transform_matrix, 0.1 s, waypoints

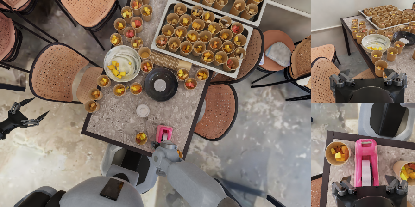R 272 -157 104, 0 0 -100, -16 99 0, 88. L 292 443 263, 74 -31 -59, -39 -92 -1, 90. Camera 424 -63 1053, 5 1 -100, 31 -95 0
right matrix: -0.988 -0.157 -0.005 0.272 -0.157 0.988 -0.001 -0.157 0.005 0.000 -1.000 0.104; gripper: 0.088
left matrix: 0.542 -0.392 0.743 0.292 -0.240 -0.920 -0.311 0.443 0.806 -0.010 -0.592 0.263; gripper: 0.090

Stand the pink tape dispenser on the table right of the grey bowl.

right matrix: -0.989 -0.148 -0.005 0.272 -0.148 0.989 0.001 -0.159 0.005 0.002 -1.000 0.083; gripper: 0.090
